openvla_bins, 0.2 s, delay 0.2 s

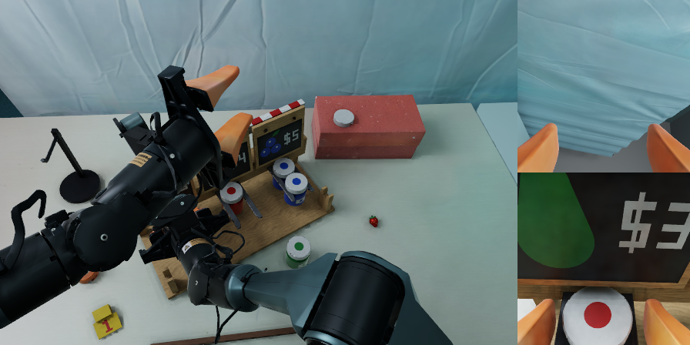R -159 89 741, -43 -32 85, 87 -40 29, 63. L -29 -90 465, 56 -68 48, -23 -68 -70, 62. Camera 746, 0 -60 -80

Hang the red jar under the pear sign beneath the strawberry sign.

128 128 128 128 128 128 163 128 128 128 128 128 128 162
